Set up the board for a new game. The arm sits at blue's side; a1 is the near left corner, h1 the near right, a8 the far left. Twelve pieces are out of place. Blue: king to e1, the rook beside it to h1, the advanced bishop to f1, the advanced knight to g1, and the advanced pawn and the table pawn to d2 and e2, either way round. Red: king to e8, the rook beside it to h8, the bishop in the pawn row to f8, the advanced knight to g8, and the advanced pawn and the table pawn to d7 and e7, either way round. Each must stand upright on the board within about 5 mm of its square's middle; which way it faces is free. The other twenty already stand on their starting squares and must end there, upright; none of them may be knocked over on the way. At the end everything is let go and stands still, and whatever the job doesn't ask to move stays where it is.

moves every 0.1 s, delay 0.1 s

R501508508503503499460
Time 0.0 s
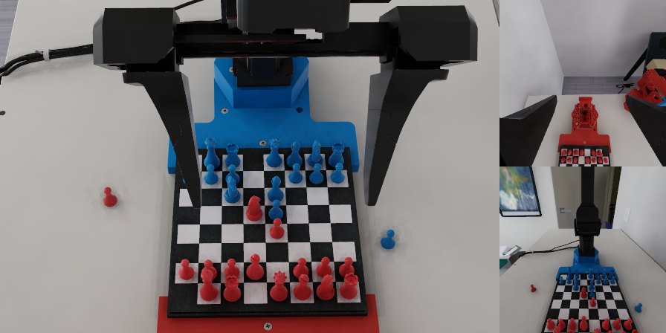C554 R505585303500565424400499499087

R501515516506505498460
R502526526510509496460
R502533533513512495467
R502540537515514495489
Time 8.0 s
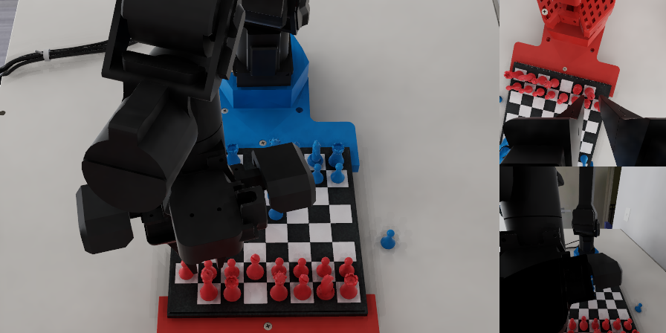C554 R492648328507596473403501476018

hold
hold
hold
R500501500500485501500
R499502500499470502500
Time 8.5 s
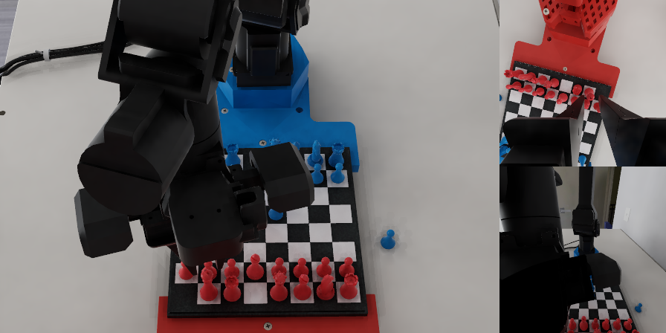C554 R491649328509596474404501471018

R500503501500462502500
R500504501501462502500
R500508500500478501500
R500512499500493500500
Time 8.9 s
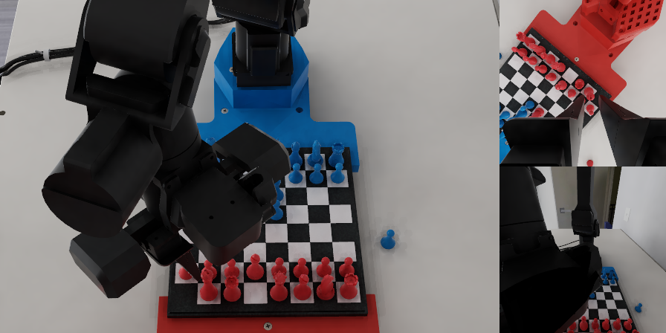C554 R491650329518596480427500432018

R501511500
R501506500
R501503500500500500491
R501501500500500500491
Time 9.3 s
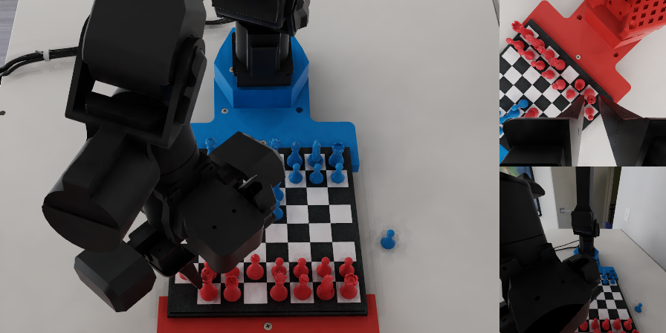C554 R491653328519596481428500431014

hold
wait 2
R500497501
R500493500
R499488500
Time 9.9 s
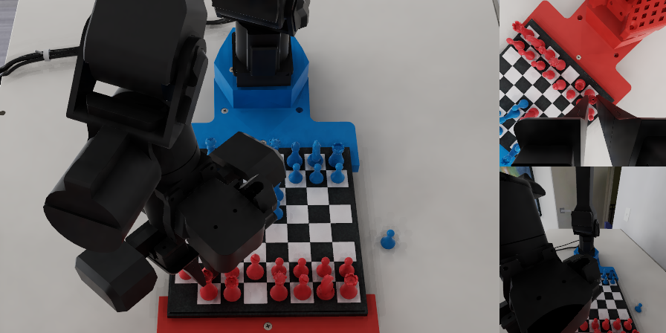C554 R492653328519596481428501430009

R500485499
R500485499
R500488500
R499493500
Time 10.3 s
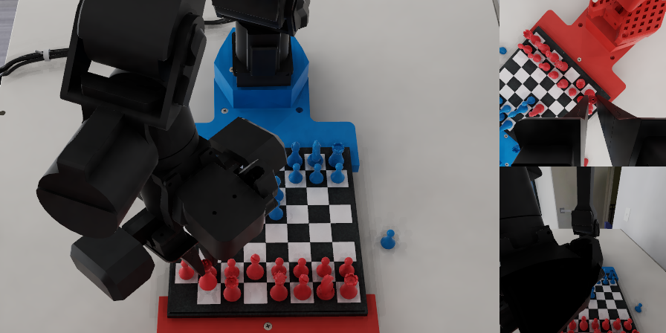C554 R492648328519596481428501430009

R500497500
hold
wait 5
R504498500500497500500
R508496500499495500500
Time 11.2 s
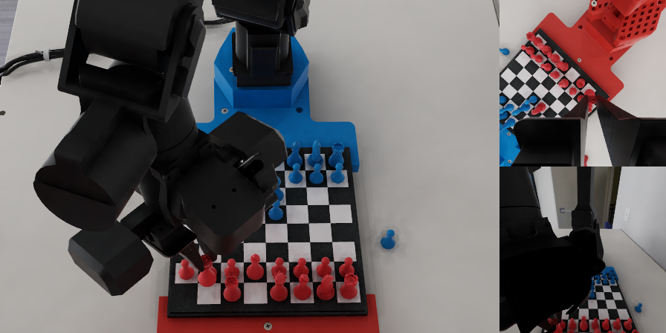C554 R492646328519596481428500430009

R520496501500486500500
R531498501501479500500
R526500501501482500500
R515501500500490500500
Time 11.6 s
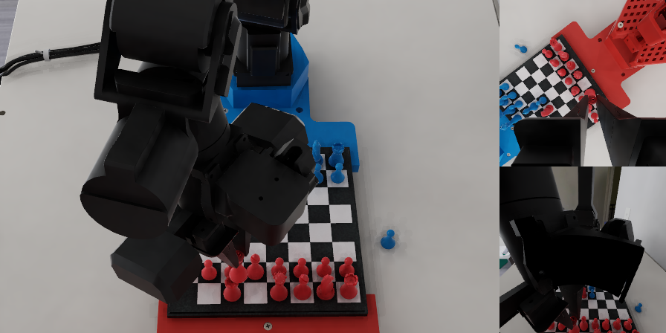C554 R500645328522596485444500417009

R505507499500496500500
R502513500
R501518500
R500520500
